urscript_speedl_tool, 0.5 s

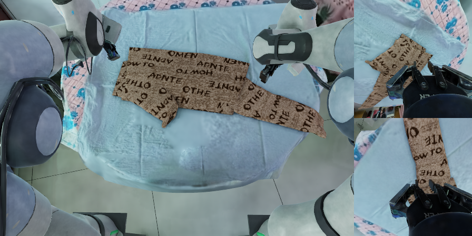R 328 828 583, 0 100 -1, -66 -1 -75, 42. L -268 729 646, 7 95 29, -41 -24 88, 43. Camera 933, -4 90 44, 100 4 0

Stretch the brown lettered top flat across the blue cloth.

speedl(in_tool([-0.115, -0.025, -0.010, 0.01, -0.01, -0.31]), a=5) # right
rq_move(134) # right
speedl(in_tool([-0.064, 0.076, 0.113, 0.10, 0.07, 0.46]), a=5) # left
rq_move(132) # left
